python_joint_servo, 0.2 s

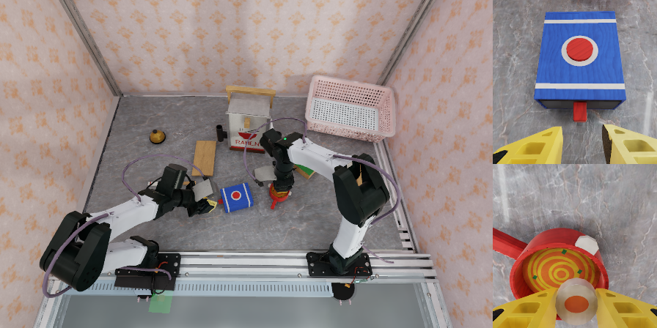R joints 34 103 71 -58 0 -62, 265 -126 64, 0 0 -100, 99 10 0, 26. L joints -21 68 22 -5 33 35, 203 111 63, 23 -71 -66, -95 -31 1, 27. Camera -165 -1 939, 50 -1 -86, 0 -100 1
right.servo_j([0.597, 1.790, 1.242, -1.014, 0.006, -1.077])
right.gripper.move(0.026)
left.servo_j([-0.369, 1.195, 0.381, -0.084, 0.580, 0.611])
left.gripper.move(0.027)

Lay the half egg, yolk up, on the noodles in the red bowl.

right.servo_j([0.597, 1.810, 1.251, -1.012, 0.008, -1.085])
right.gripper.move(0.021)
left.gripper.move(0.028)
